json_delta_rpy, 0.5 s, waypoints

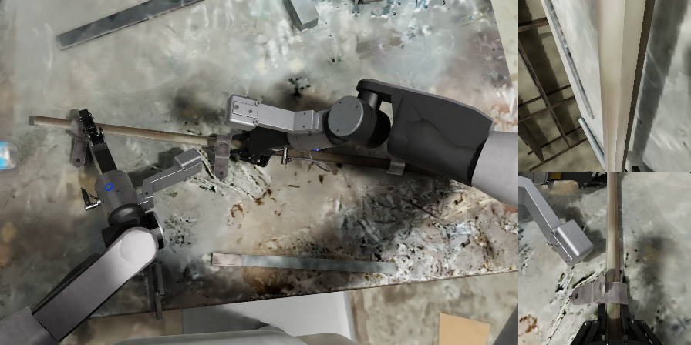R 406 3 35, 16 70 -69, 97 -23 0, 20. L 467 269 47, 85 39 -35, -43 15 -89, 51. Camera 139 -37 873, 24 1 -97, -10 -99 -4

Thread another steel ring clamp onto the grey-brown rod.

{"right": {"position": {"x": -0.3, "y": 0.0, "z": -0.1}, "rotation": {"roll": 0.0, "pitch": 0.0, "yaw": 0.1}, "grip": 0.00}, "left": {"position": {"x": -40.1, "y": -16.1, "z": 22.4}, "rotation": {"roll": 0.1, "pitch": -0.1, "yaw": -0.1}, "grip": 0.73}}
